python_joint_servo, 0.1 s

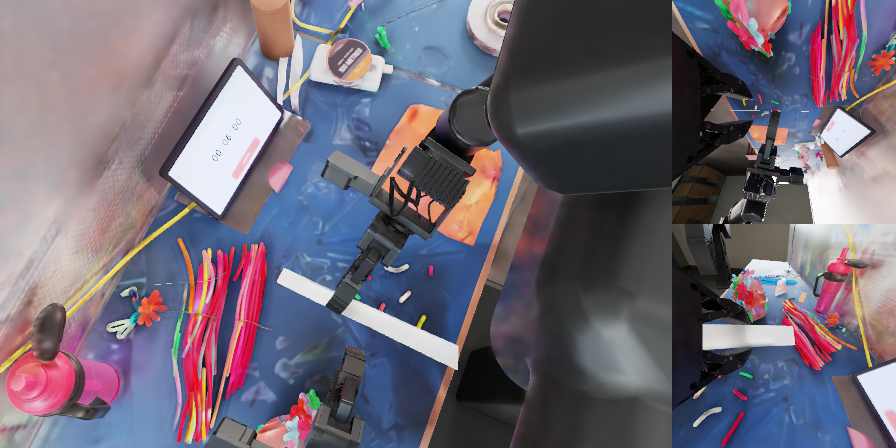R joints 5 -39 50 -116 -90 21 -28, 198 54 101, 21 68 -70, -3 -71 -70, 47. L joints 49 51 15 -132 97 55 8, 145 147 176, 10 -71 -70, -3 -71 71, 41. Camera 147 188 949, 12 -27 -96, -92 -40 0
right.servo_j([0.095, -0.675, 0.877, -2.021, -1.578, 0.372, -0.485])
right.gripper.move(0.047)
left.servo_j([0.848, 0.890, 0.256, -2.296, 1.694, 0.964, 0.142])
left.gripper.move(0.041)

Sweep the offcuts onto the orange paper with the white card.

right.servo_j([0.097, -0.682, 0.872, -2.022, -1.588, 0.373, -0.473])
right.gripper.move(0.041)
left.servo_j([0.840, 0.885, 0.247, -2.295, 1.687, 0.960, 0.142])
